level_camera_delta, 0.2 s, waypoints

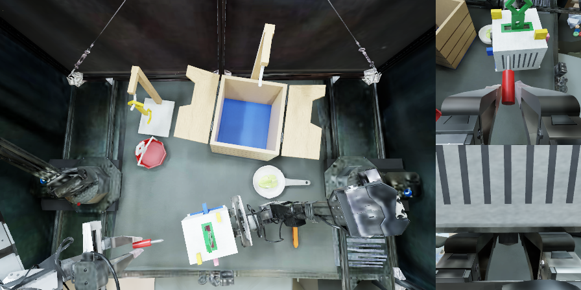R -31 732 -131, -96 -16 -24, -24 1 97, 22. L -196 566 -138, 74 66 13, 16 2 -99, 14. Camera 881, -2 98 17, 100 2 0

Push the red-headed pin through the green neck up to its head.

R500500500500500500478 L553509485499491493486
